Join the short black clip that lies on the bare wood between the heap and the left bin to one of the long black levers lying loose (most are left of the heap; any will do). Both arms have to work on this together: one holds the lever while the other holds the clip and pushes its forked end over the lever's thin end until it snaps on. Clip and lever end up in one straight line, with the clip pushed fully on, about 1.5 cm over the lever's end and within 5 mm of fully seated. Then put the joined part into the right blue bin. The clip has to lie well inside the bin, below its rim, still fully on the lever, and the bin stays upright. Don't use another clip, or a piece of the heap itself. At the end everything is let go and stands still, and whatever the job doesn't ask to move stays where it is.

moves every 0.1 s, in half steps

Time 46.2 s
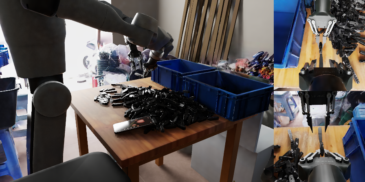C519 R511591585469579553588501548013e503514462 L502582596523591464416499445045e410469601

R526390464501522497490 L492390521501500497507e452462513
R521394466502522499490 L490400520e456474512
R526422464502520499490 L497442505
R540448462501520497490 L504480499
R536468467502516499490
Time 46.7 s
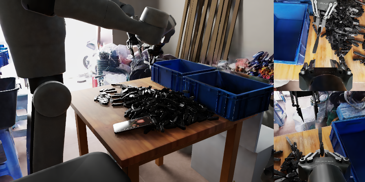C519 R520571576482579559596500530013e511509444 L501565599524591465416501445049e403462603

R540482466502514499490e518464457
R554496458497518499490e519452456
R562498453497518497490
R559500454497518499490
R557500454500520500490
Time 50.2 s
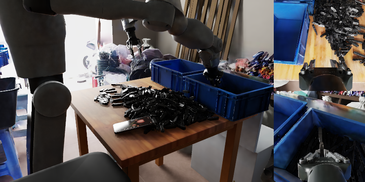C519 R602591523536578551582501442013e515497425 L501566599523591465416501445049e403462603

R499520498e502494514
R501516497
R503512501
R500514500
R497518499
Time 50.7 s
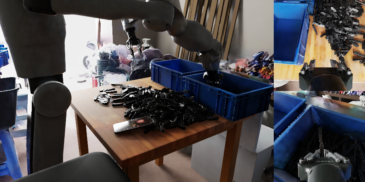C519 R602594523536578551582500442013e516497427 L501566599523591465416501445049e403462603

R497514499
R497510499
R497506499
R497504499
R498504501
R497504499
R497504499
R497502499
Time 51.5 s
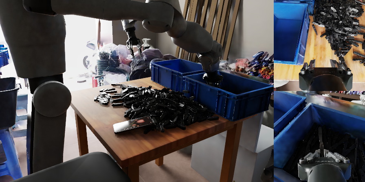C519 R602595523536578551582500442013e515498428 L501566599523591465416501445049e403462603

hold
hold
hold
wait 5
R503504501
R503510501
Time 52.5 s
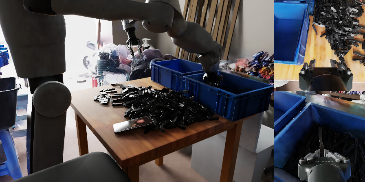C519 R602596522536578551582500442013e515498428 L501566599523591465416500445049e403462603

R500514500
R497510503
R497510503
R497512503
R497516503
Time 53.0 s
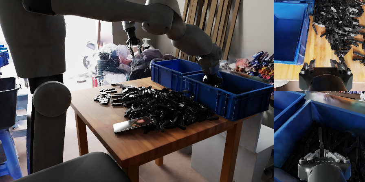C519 R602598522536578551582500442013e515500429 L501566599523591465416500445049e403462603

R499514503
R496516501
R500500500
R500500500500500500490
hold
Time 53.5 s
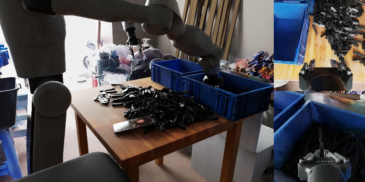C519 R603598523536578551582500442013e515500430 L501566599523591465416500445049e403462603

hold
hold
R498500501
R498500501500500500516
R498500501500500500516
R500500500500500500513
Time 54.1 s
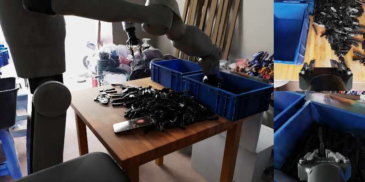C519 R603598523536578551582500442025e515500429 L501566599523591465416500445049e403462603

hold
hold
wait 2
R497472499500500500507
R496442495500500500507
R495404491502500499516
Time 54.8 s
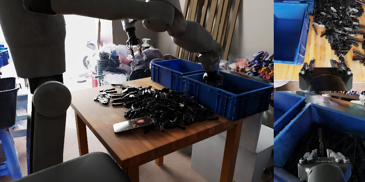C519 R602592521536579550581500442035e515496425 L501566599523591465416500445049e403462603

R493382490502500499513
R484376482502498499513
R476378478504498499507
R485428486
R494472500
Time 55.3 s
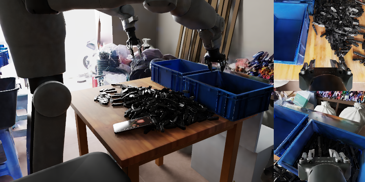C519 R599568516536578552581500442049e515484412 L501566599523591465416500445049e403462603

R495500504
hold
hold
hold
hold
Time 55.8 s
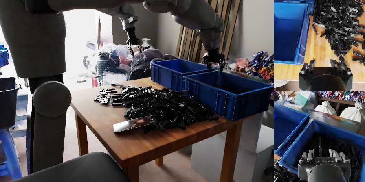C519 R598568517536578552582501442049e515484412 L501566599523591465416500445049e403462603

hold
hold
hold
hold
hold
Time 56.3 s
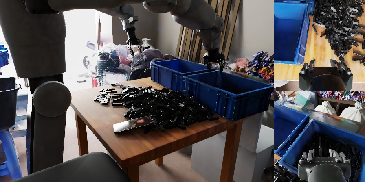C519 R598568517536578552582501442049e515484412 L501566599523591465416500445049e403462603

hold
hold
hold
hold
hold
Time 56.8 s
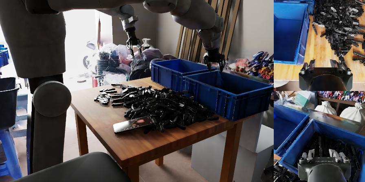C519 R598568517536578552582501442049e515484412 L501566599523591465416500445049e403462603

done
